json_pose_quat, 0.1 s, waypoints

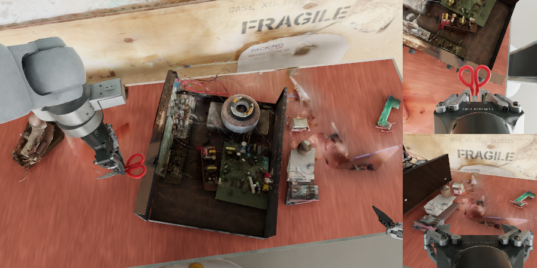R 300 -475 140, 76 27 -58, 34 -94 0, 102. L 356 162 215, -22 -19 -96, -94 -22 26, 19. Camera 157 -4 914, 37 -2 -93, -1 -100 1
{"right": {"position": [0.300, -0.475, 0.140], "rotation": [0.077, -0.876, -0.155, -0.450], "gripper": 0.102}, "left": {"position": [0.356, 0.162, 0.215], "rotation": [0.145, 0.780, -0.608, -0.029], "gripper": 0.019}}

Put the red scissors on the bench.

{"left": {"position": [0.356, 0.222, 0.115], "rotation": [0.054, 0.806, -0.589, -0.020], "gripper": 0.000}}
